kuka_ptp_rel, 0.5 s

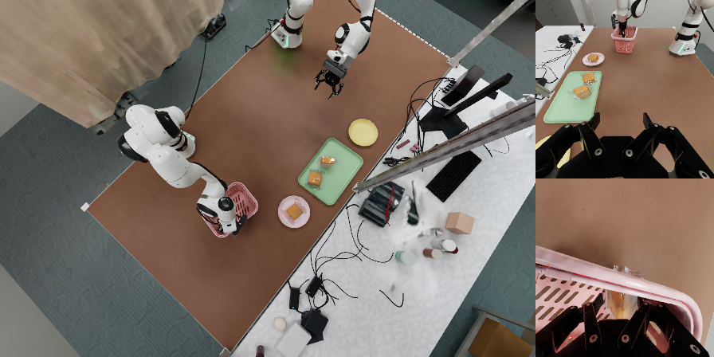R joints -18 21 3 -130 -40 154 9, 531 -695 58, 7 -29 -95, 19 -94 30, 72. L joints 60 50 -91 -134 26 151 47, 475 174 274, 1 -67 -74, -100 -2 1, 89. Camera 724 -554 1405, -14 16 -98, 75 66 0

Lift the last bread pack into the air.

R: PTP_REL {A1 0.82, A2 -0.38, A3 -0.78, A4 -0.27, A5 0.16, A6 0.10, A7 -0.22}
R: GRIP(11.3)
L: GRIP(88.7)
